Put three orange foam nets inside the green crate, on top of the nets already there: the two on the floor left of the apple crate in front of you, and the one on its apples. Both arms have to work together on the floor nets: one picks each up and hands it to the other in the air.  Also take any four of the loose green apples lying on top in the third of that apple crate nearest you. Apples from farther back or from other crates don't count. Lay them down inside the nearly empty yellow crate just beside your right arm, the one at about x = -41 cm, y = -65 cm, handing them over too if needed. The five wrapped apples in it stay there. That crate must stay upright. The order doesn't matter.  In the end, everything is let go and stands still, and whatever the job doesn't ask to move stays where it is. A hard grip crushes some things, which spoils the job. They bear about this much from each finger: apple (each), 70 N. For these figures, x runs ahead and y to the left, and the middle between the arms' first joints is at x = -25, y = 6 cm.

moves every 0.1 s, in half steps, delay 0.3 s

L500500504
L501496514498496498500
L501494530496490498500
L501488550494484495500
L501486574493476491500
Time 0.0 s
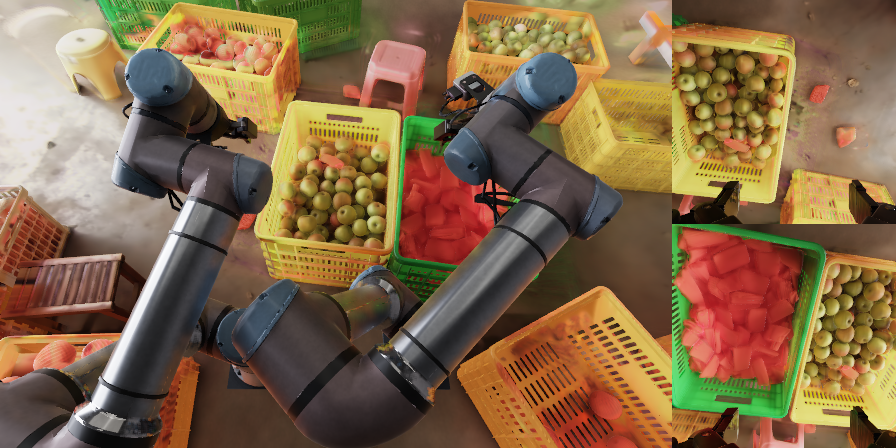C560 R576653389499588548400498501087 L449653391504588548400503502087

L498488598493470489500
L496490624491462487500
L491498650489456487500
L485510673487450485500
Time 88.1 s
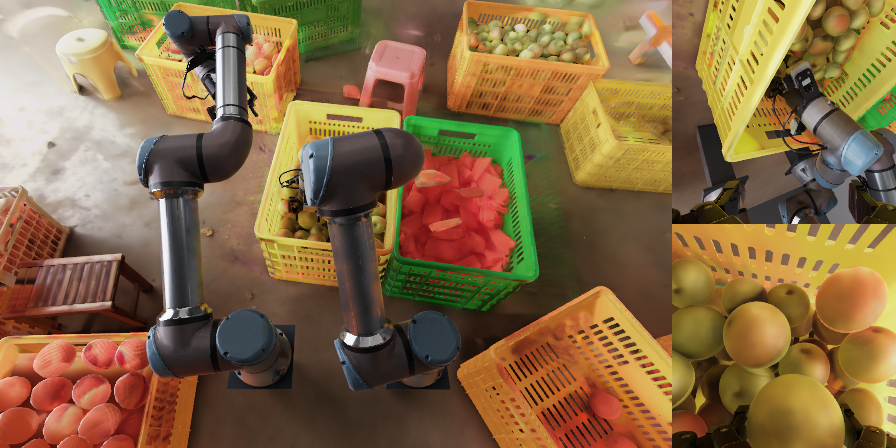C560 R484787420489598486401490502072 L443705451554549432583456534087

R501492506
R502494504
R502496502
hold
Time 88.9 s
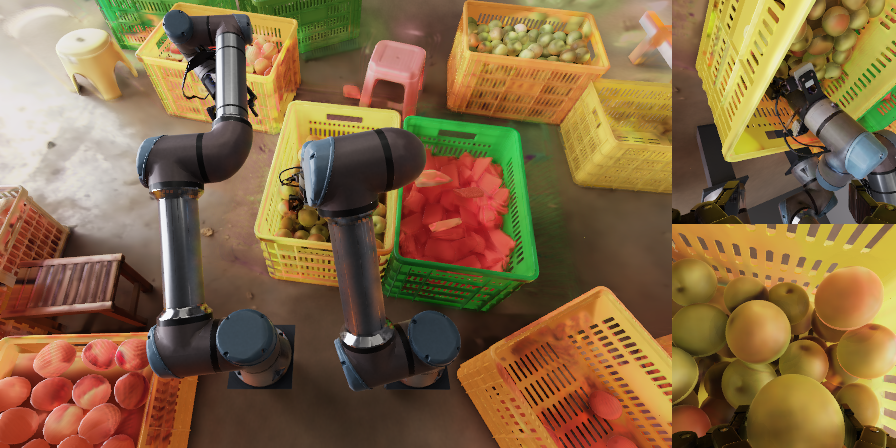C560 R484785421489598486401490502072 L443705451554549432583456534087

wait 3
R506486503500504500490
R527442511498508500490
R559378518498516498490
R593310517496526498490
R622256506496532498490
R604296500496528498490
R612282483496530498490
R612286465496530498490
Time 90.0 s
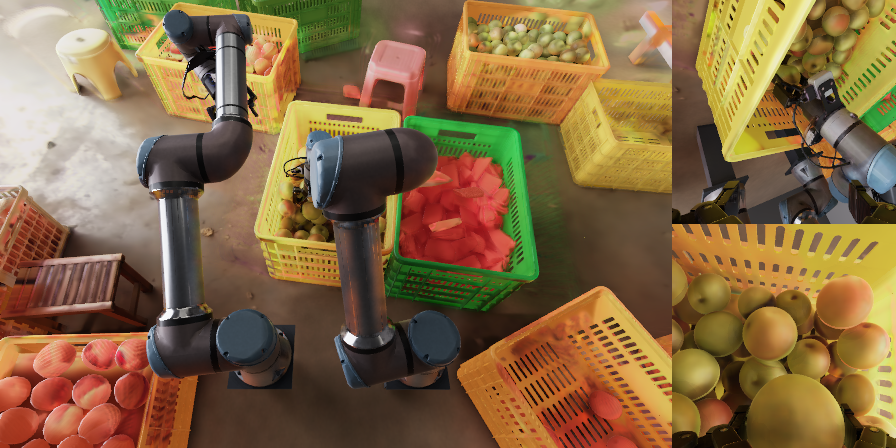C560 R492770423489598486401490509072 L443705451554549432583456534087

R609296452498530498490
R591330453498524500490
R562384464498516500490
R537430475498510500490
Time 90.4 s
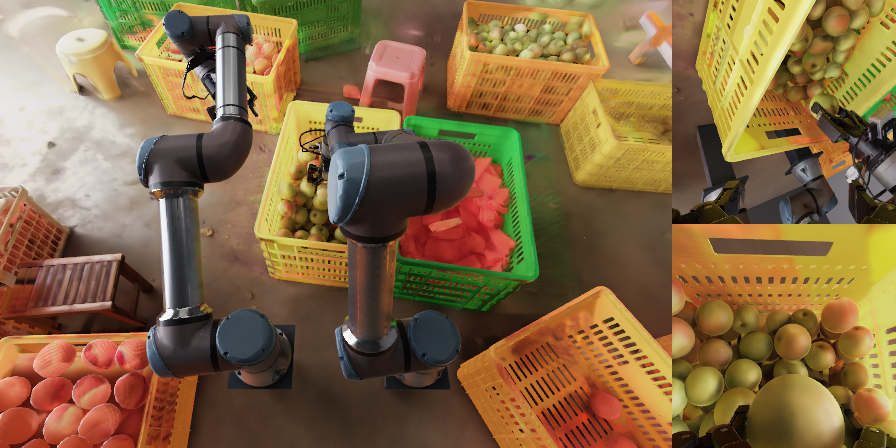C560 R506743421488598486403491522072 L443705451554549432583456534087

R519464486
R509482493
R504490498
R502494500
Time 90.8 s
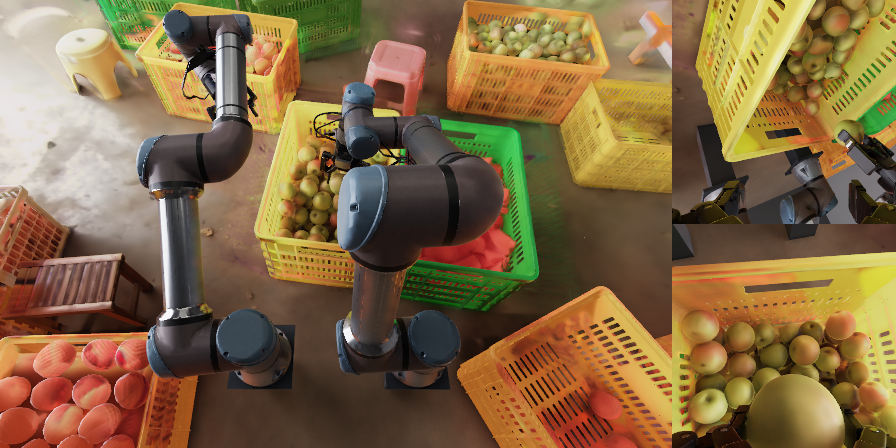C560 R513730416487598486404492528072 L443705451554549432583456534087

hold
hold
hold
hold
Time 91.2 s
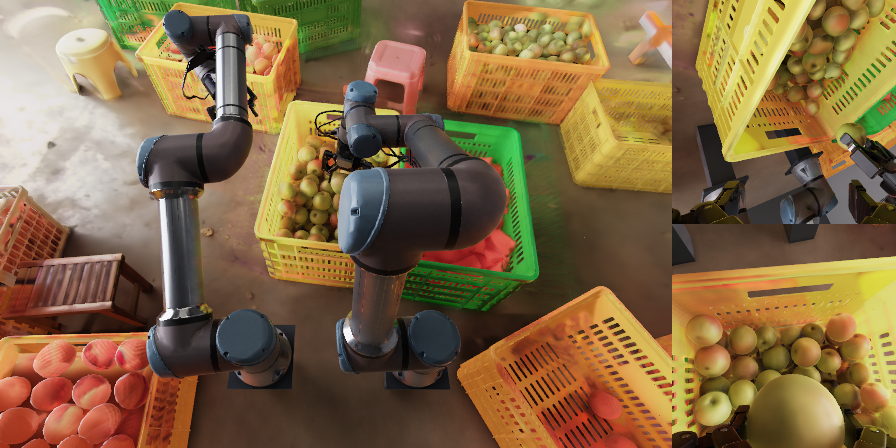C560 R514729416487598485405492529072 L443705451554549432583456534087

R506502503500502500490
R525502506500508500490
R559502512500516500490
R601502518498528498490
R645502520496538498490
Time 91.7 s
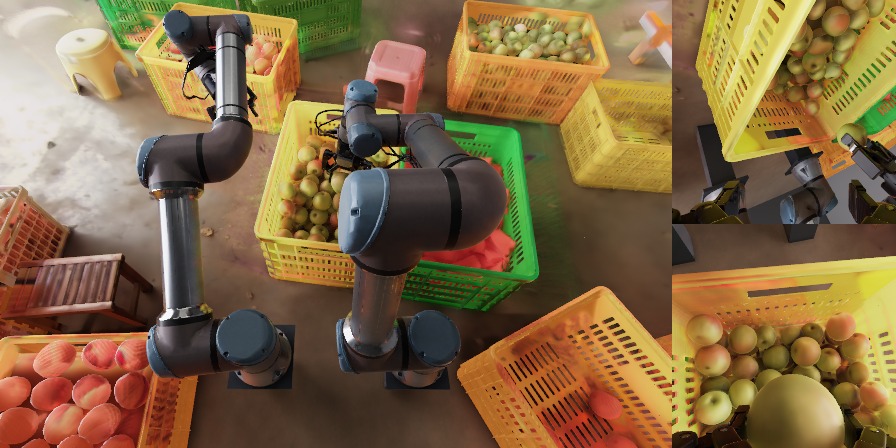C560 R514728416487598486405492529072 L443705451554549432583456534087

R687502520494550497490
R726504512492562495490
R761504497490572497490
R710504492492558497490
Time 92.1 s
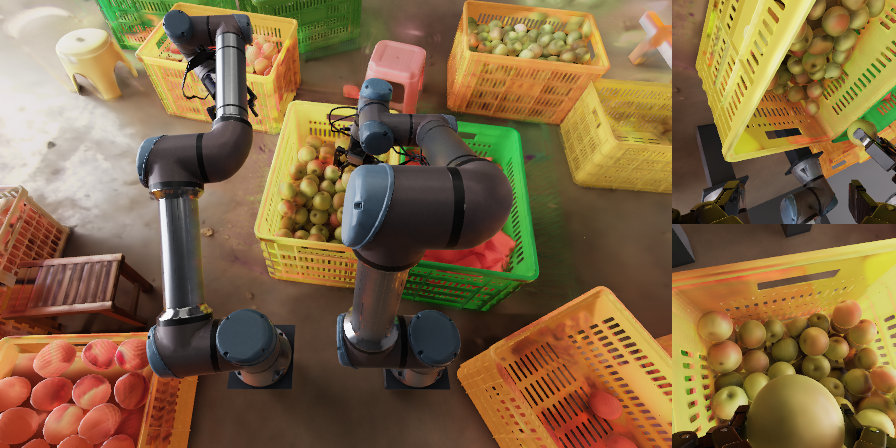C560 R527728419486598487409493541072 L443705451554549432583456534087

R730504474492564497490
R750502454490572497490
R701502457492558497490
R731502434490568499490
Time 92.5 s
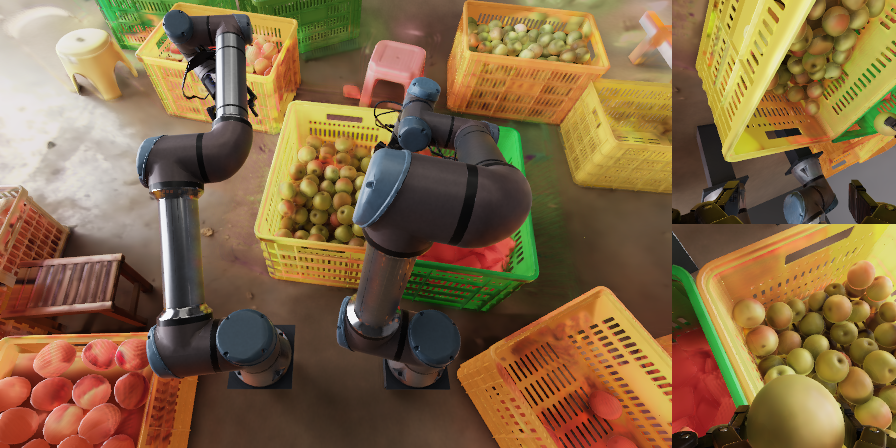C560 R555729419484598488423496564072 L443705451554549432583456534087

R750502404490576499490
R703502415492562499490
R724502385490572501490
R735504354488582501490
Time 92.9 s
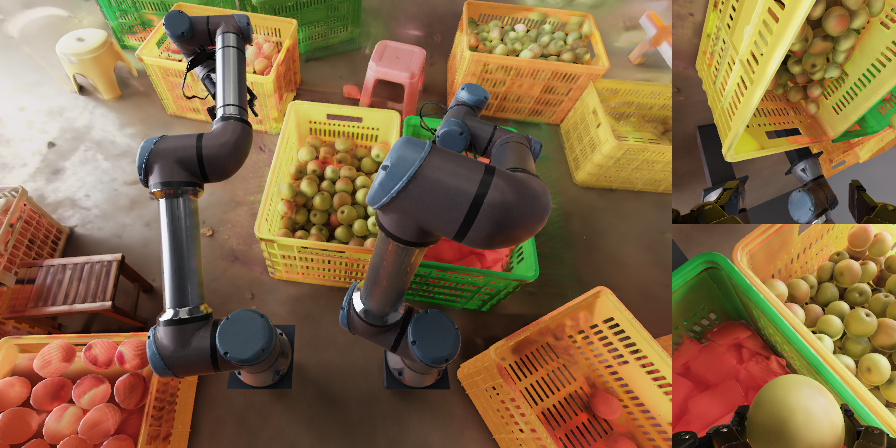C560 R583728414482598489444499583072 L443705451554549432583456534087

R687504375490566501490
R700504343490576503490
R701502313490582503490
R656502344492566503490
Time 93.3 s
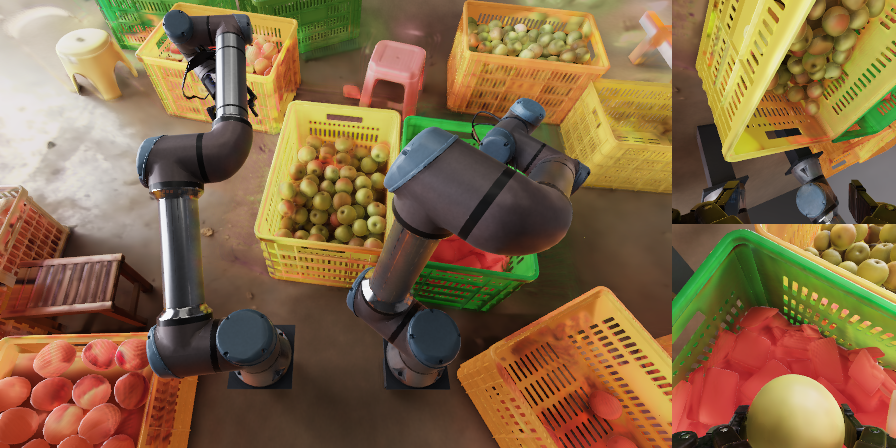C560 R611728400479597491472503596072 L443705451554549432583456534087

R659502314490574503490
R651502290489580505490
R615502328492564503490
R611502304491572505490
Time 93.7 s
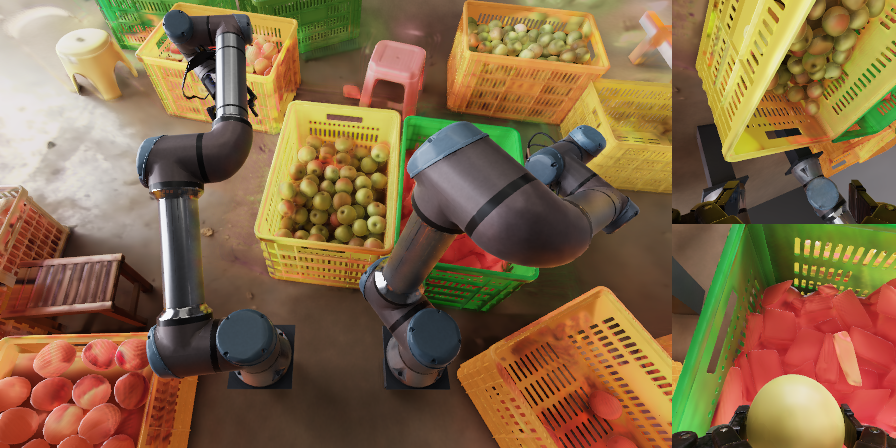C560 R633728381476597495502506600072 L443705451554549432583456534087

R599502289491574505490
R591502266491580507490
R565502311493564505490
R551502310493564507490
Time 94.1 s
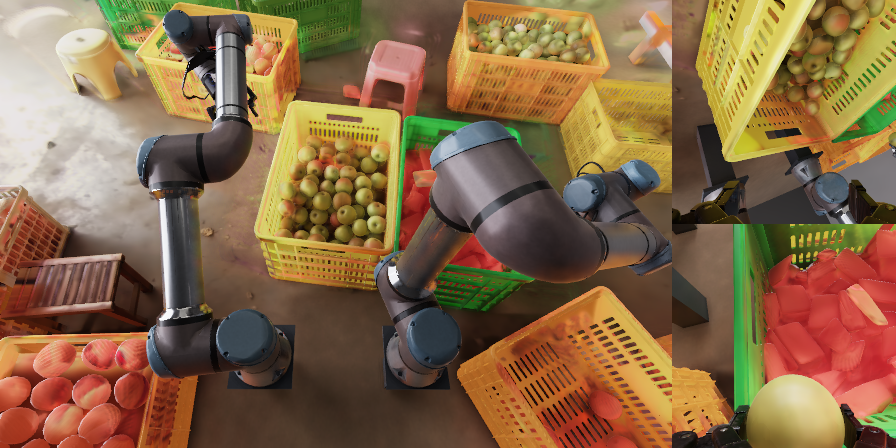C560 R649728358473596499532510594072 L443705451554549432583456534087

R536502315493562507490
R528502314493562507490
R517502321493560507490
R507502340495554506490
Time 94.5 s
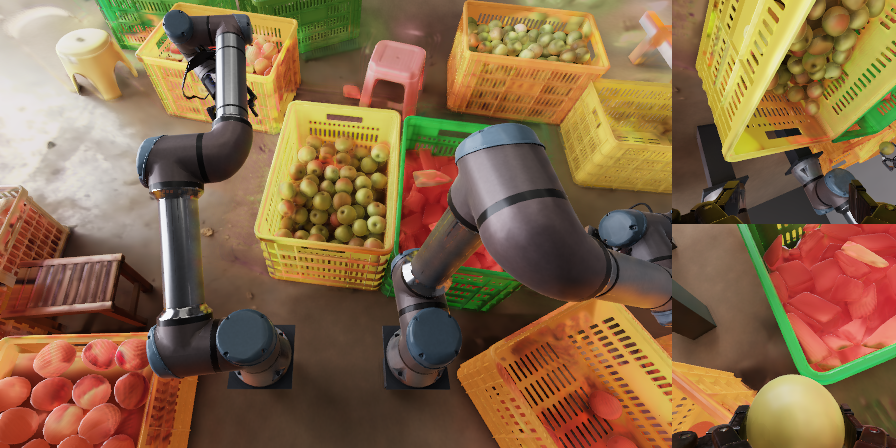C560 R657728333471596504557514581072 L443705451554549432583456534087

R501502369495544506490
R497502405498532504490
R496502439498520502490
R495502465500512502490
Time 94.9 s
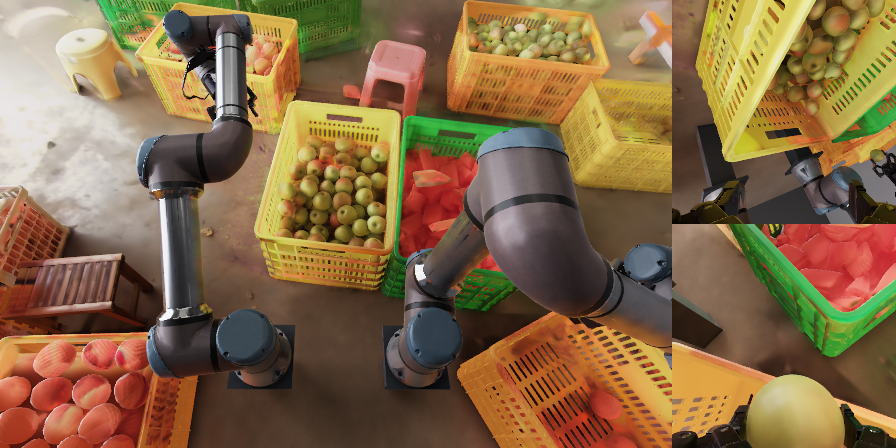C560 R660728312470595509575517564072 L443705451554549432583456534087

R496502482
R497504492
R496504498
R498504500
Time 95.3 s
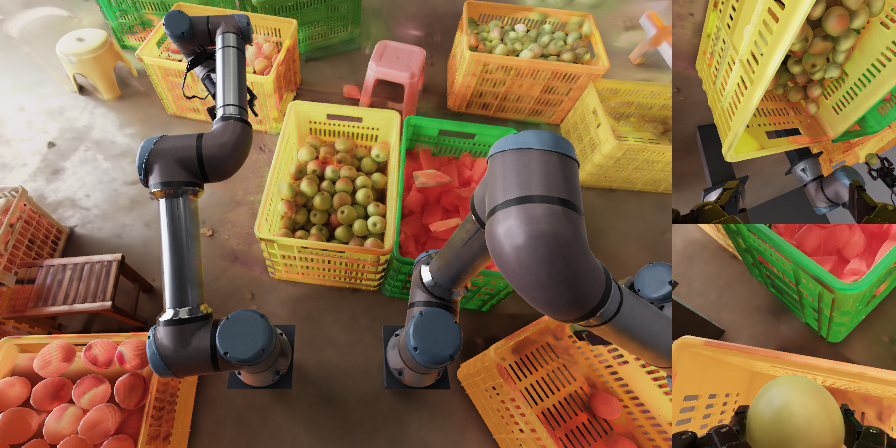C560 R660728305471595511580518557072 L443705451554549432583456534087

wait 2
R506512499
R523540490
R548586479500502500490
R572640467500506500490
R589698454498508500490
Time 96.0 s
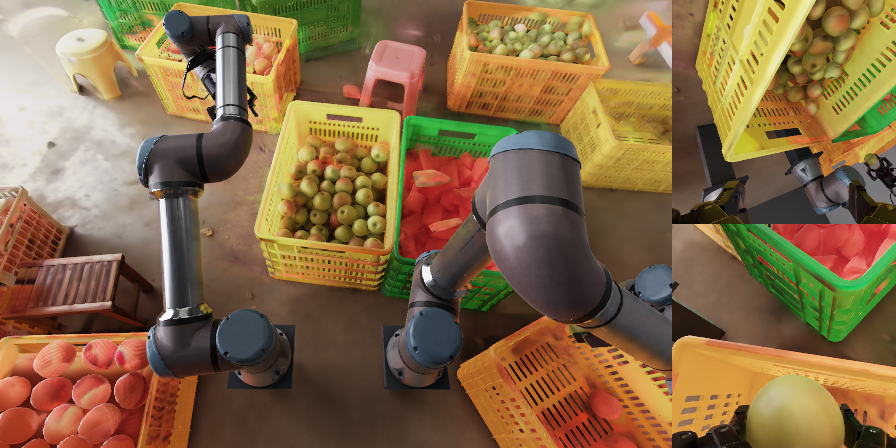C560 R660729305470595511580518557072 L443705451554549432583456534087

R593748449498510502490
R572704459498508500490
R560732460498510502490
R542754462500510502490
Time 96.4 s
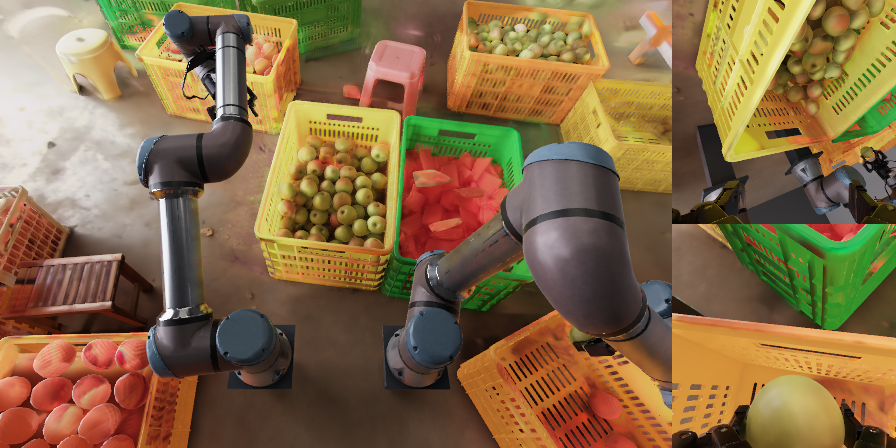C560 R669747300470595512581519555072 L443705451554549432583456534087

R529706471500508500490
R515728471500510500490
R498734478500510500490
R486738483498510500490
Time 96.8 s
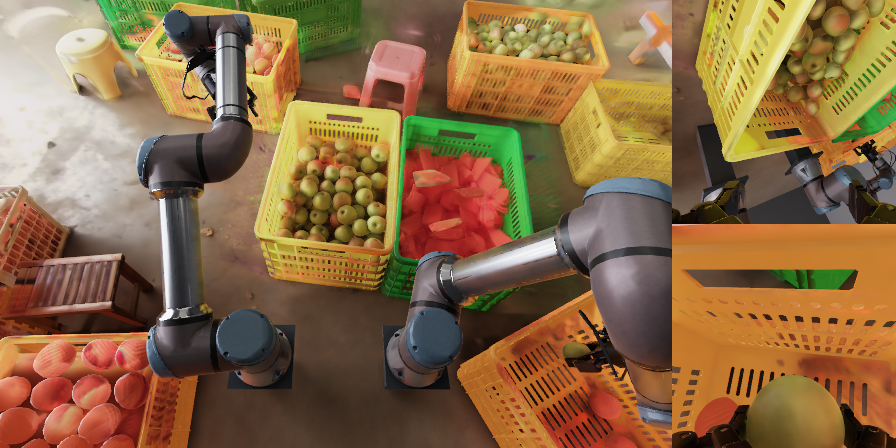C560 R676776295470594513583520551072 L443705451554549432583456534087

R477718488498508500490
R477672492498506500490
R480614496
R488566497
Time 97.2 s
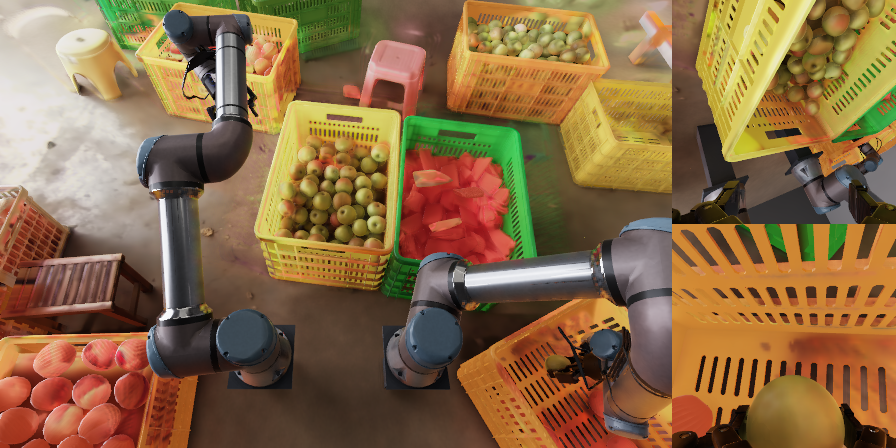C560 R675803293470594514585520548072 L443705451554549432583456534087

R494534497
R498516498
R500508498
R502504498
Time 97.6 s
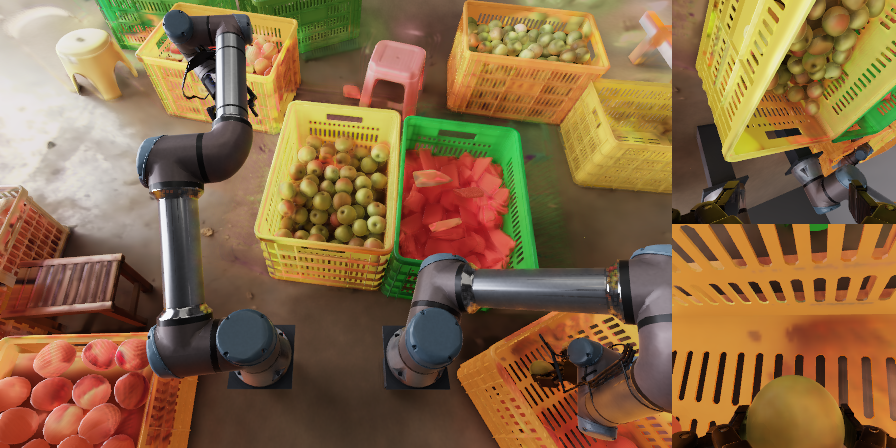C560 R673817293470594514586520546072 L443705451554549432583456534087

hold
hold
R502500500500500500515
R500500500500500500515
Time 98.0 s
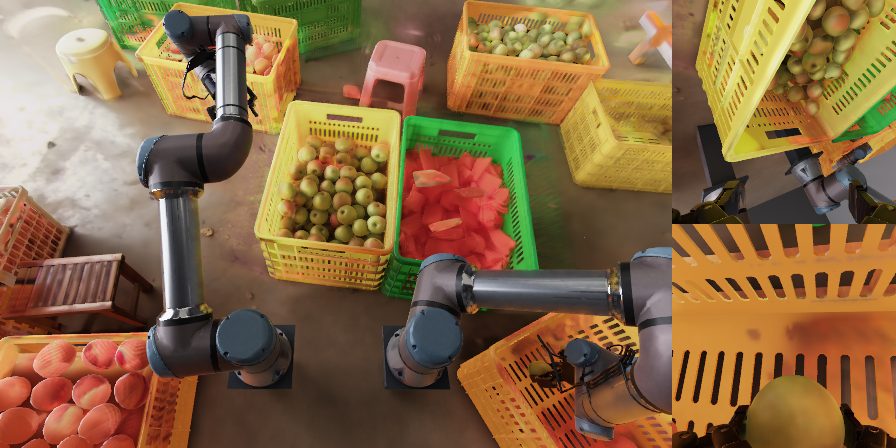C560 R673818292471595514586520546072 L443705451554549432583456534087

R500500500500500500515
R500500502502500500515
R502488500502500500513
R506476499
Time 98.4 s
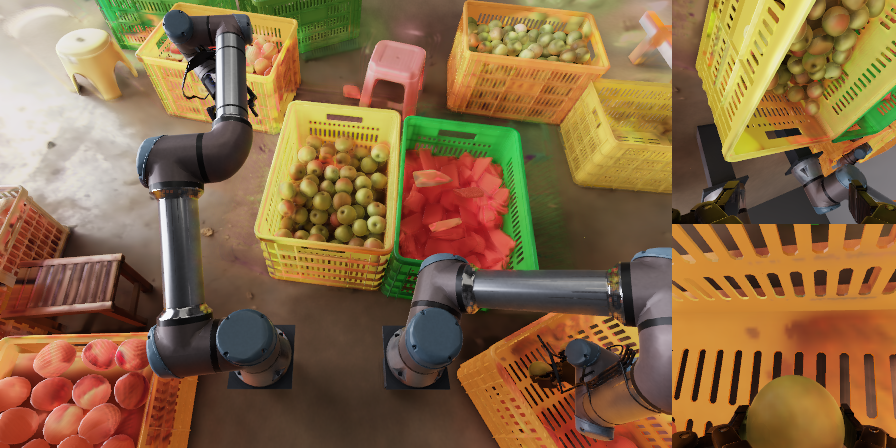C560 R673818292471595514586520546073 L443705451554549432583456534087

R511466495
R515456493
R517452492
R513462493
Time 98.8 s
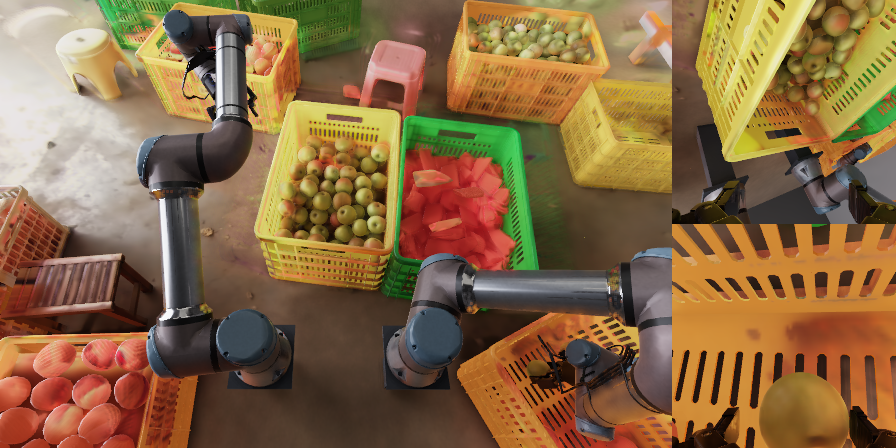C560 R673817292470594514586520547087 L443705451554549432583456534087

R513466495498500500485
R511472495498500500485
R508480497498500500485
R506486499
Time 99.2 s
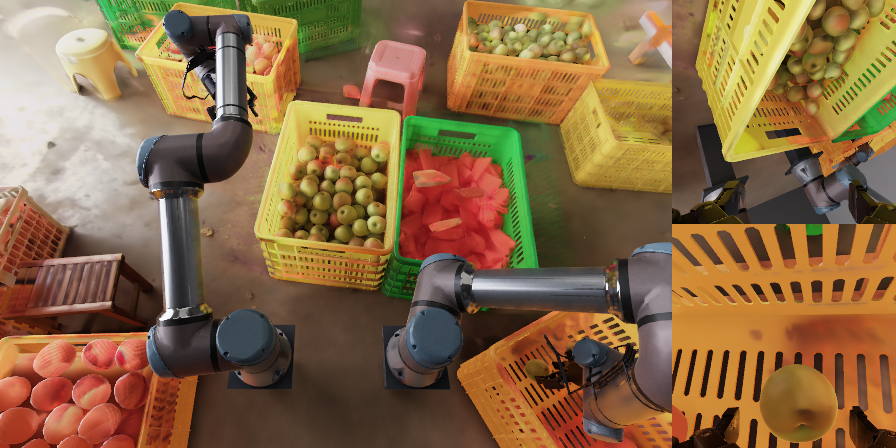C560 R674812292470594515586520547087 L443705451554549432583456534087

R504490498
R502494500
R502494500
hold
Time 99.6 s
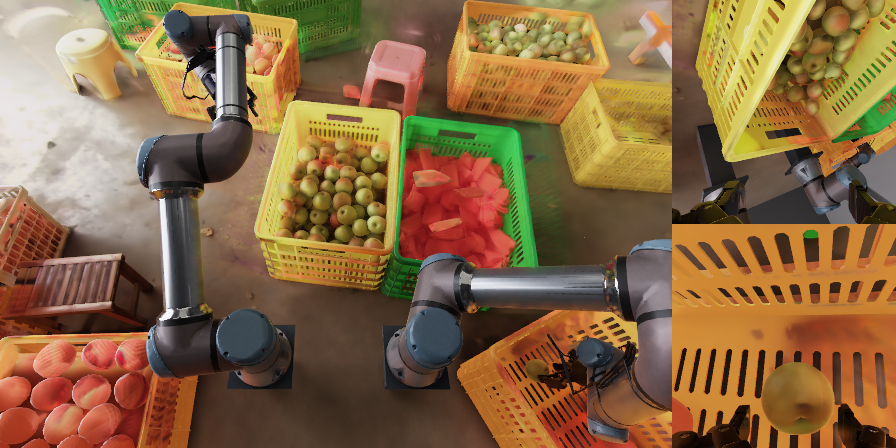C560 R675810291470594514586521546072 L443705451554549432583456534087

hold
hold
hold
hold
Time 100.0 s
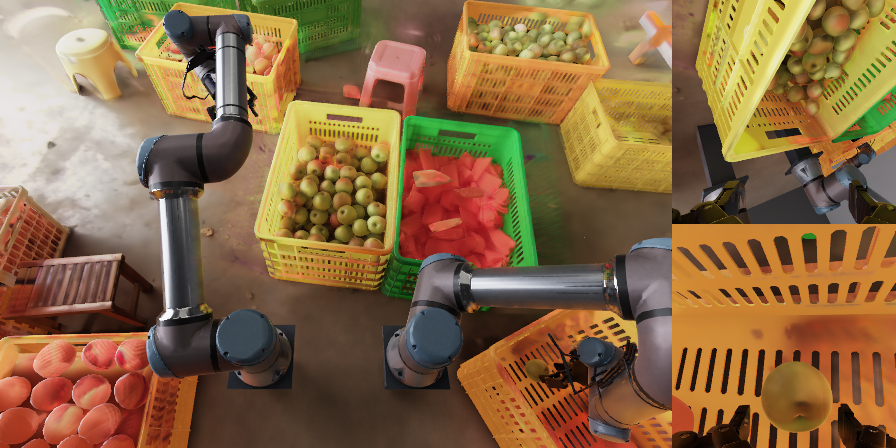C560 R676809291470595514586520546072 L443705451554549432583456534087

hold
R502490500
R506456505
R509406511
R508346521
R501292532
R486248543
R484296537
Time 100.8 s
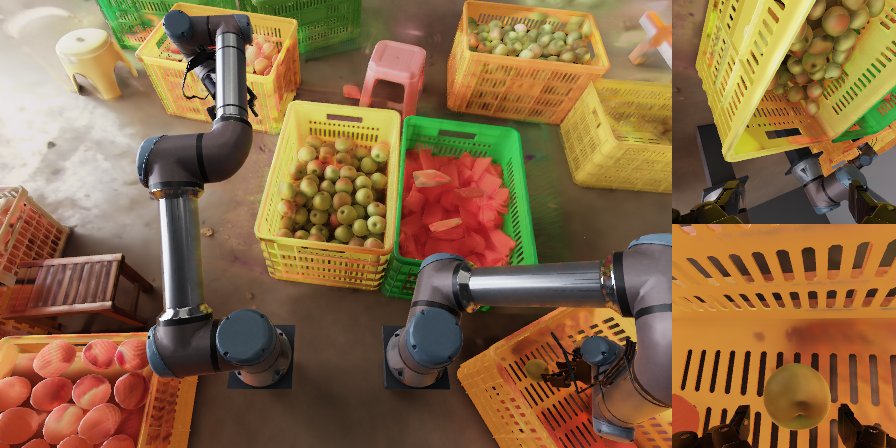C560 R676802292470594514586520546072 L443705451554549432583456534087

R466282545502502500500
R447278551
R430268560
R416274560
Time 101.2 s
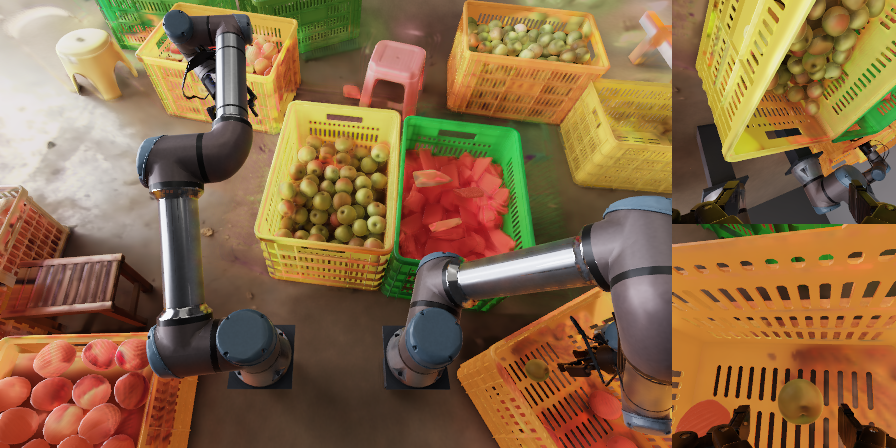C560 R675775296470594514586520546072 L443705451554549432583456534087

R416304556
R427352545
R449404531
R468444519
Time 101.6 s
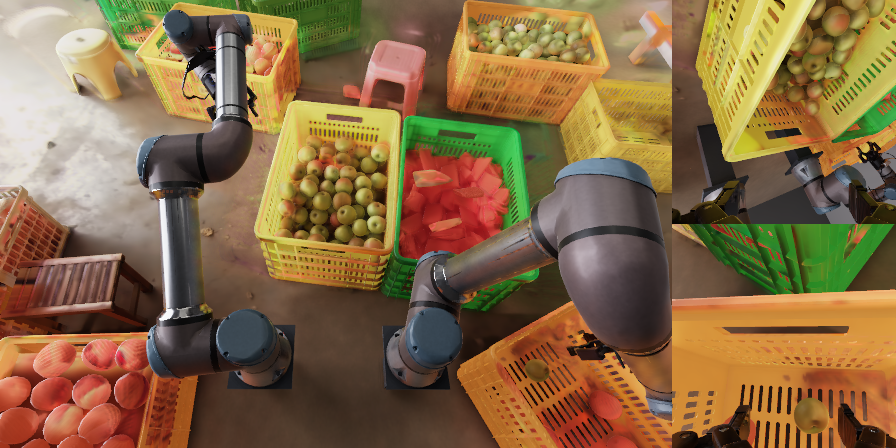C560 R667748303470594515587520546072 L443705451554549432583456534087

R483472510
R491486505
R498494502
hold
